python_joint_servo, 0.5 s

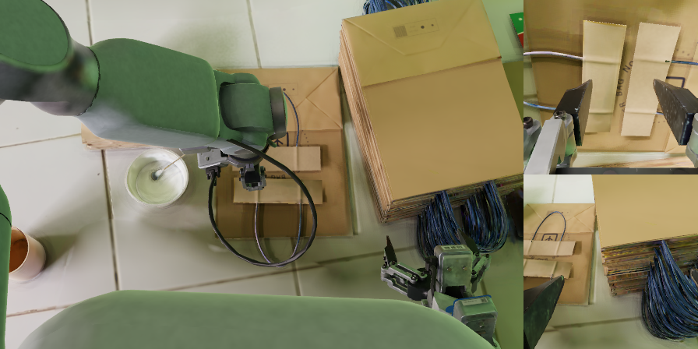R joints -115 73 28 122 11 -14 3, 288 -219 219, 78 10 -61, 14 -99 2, 101. L joints -15 -80 107 -76 103 -36 -3, 411 30 82, 4 -5 -100, 99 16 3, 51. Camera 91 3 1196, 27 1 -96, 5 -100 0
right.servo_j([-2.010, 1.266, 0.491, 2.129, 0.191, -0.253, 0.052])
right.gripper.move(0.101)
left.servo_j([-0.255, -1.399, 1.868, -1.323, 1.799, -0.630, -0.060])
left.gripper.move(0.051)

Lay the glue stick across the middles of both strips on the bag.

left.servo_j([-0.207, -0.976, 1.821, -1.689, 1.675, -0.420, 0.539])
left.gripper.move(0.027)
